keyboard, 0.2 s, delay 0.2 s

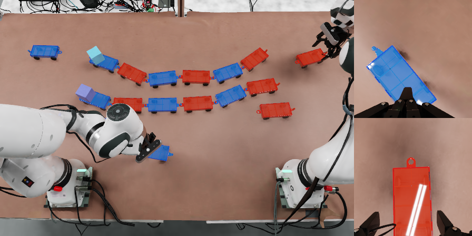R 749 965 721, -21 98 -7, -30 1 95, 88. L -147 948 198, 11 99 -13, -77 0 -64, 0. Camera 1041, -1 94 34, 100 1 0

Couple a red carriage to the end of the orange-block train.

L> d1 s1
